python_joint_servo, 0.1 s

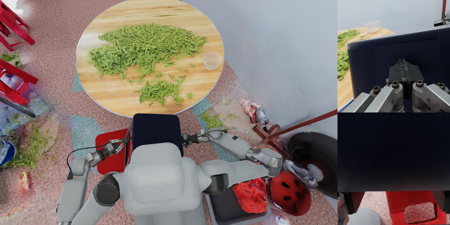R joints -47 21 -32 102 49 23 -50, 241 -53 724, -3 98 -21, 99 0 -15, 71. L joints 127 -47 -72 -130 -46 -12 56, 256 170 901, 49 -86 -17, -87 -48 -10, 0. Camera -6 -40 1935, 36 -2 -93, -9 -100 -1
right.servo_j([-0.826, 0.375, -0.560, 1.788, 0.864, 0.393, -0.866])
right.gripper.move(0.071)
left.servo_j([2.225, -0.816, -1.250, -2.271, -0.807, -0.208, 0.983])
left.gripper.move(0.000)

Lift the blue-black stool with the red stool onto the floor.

right.servo_j([-0.852, 0.359, -0.558, 1.720, 0.906, 0.496, -0.938])
right.gripper.move(0.070)
left.servo_j([2.134, -0.710, -1.109, -2.305, -0.747, -0.191, 0.940])
